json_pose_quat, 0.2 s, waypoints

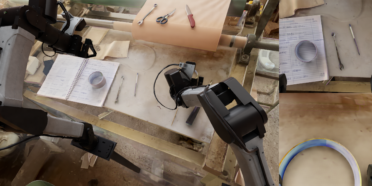R 450 -5 15, 88 -5 -47, -4 -100 4, 97. L 271 365 297, 44 1 -90, -1 -100 -1, 98. Camera -51 -98 700, 42 36 -83, 37 -91 -21
{"right": {"position": [0.450, -0.005, 0.015], "rotation": [0.028, 0.857, -0.005, 0.515], "gripper": 0.097}, "left": {"position": [0.271, 0.365, 0.297], "rotation": [0.006, -0.974, 0.007, -0.228], "gripper": 0.098}}

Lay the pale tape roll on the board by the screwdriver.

{"right": {"position": [0.453, 0.000, 0.033], "rotation": [0.019, 0.853, -0.005, 0.522], "gripper": 0.098}}
